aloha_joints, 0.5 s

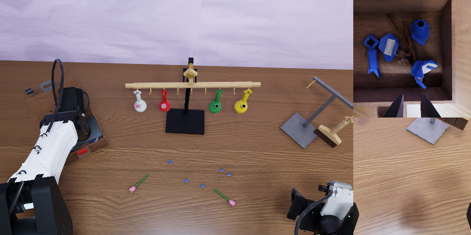R joints -18 24 28 -43 -5 -4, 203 -299 184, 76 -15 -63, -20 -98 0, 96. L joints 8 106 73 -38 -8 -16, 400 339 97, 30 18 -94, 46 -89 -2, 19. Camera 66 59 849, 47 -1 -88, 1 -100 2
[0.145, 1.851, 1.276, -0.667, -0.135, -0.286, 0.19, -0.310, 0.426, 0.495, -0.746, -0.079, -0.065, 0.99]

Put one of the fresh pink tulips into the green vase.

[0.019, 1.753, 1.233, -0.832, -0.076, -0.013, 0.19, -0.310, 0.426, 0.495, -0.746, -0.079, -0.065, 0.99]
